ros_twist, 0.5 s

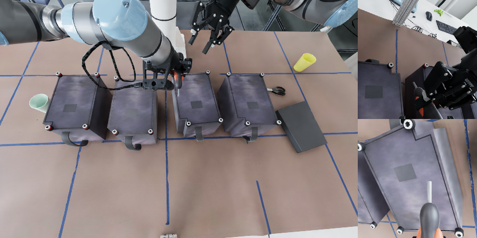R 442 50 285, -32 39 -87, -25 -91 -32, 30. L 401 112 365, 52 -49 -70, -10 -85 52, 56. Camera 807 9 705, -40 7 -91, 6 100 5

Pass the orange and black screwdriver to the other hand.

right_twist: {linear: {x: -0.045, y: -0.127, z: 0.040}, angular: {x: 0.17, y: -0.51, z: 0.85}}
right_gripper: {position: 0.010}
left_twist: {linear: {x: 0.045, y: -0.199, z: -0.069}, angular: {x: -1.21, y: 0.73, z: 0.21}}
left_gripper: {position: 0.056}
